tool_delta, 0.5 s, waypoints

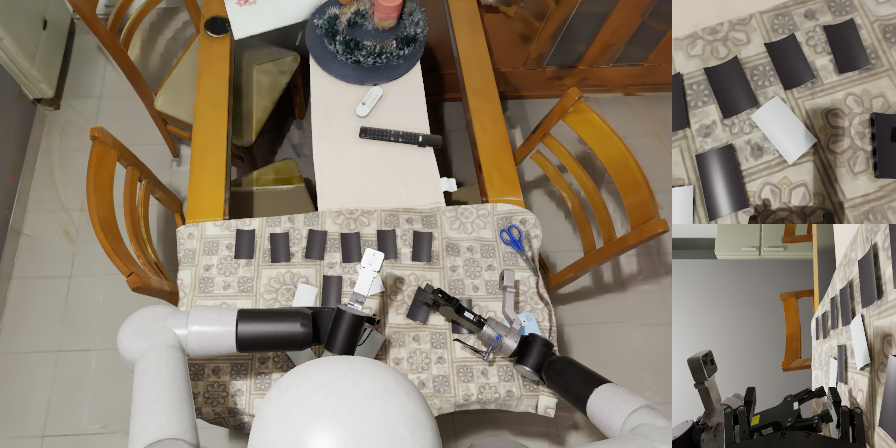R 203 1126 300, -84 0 53, 0 100 0, 68. L 50 1181 271, 15 92 35, 94 -2 -34, 63. Camera 1243, 0 92 38, 100 0 0

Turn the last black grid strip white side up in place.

R500500499500500500501 L554414526513485468501
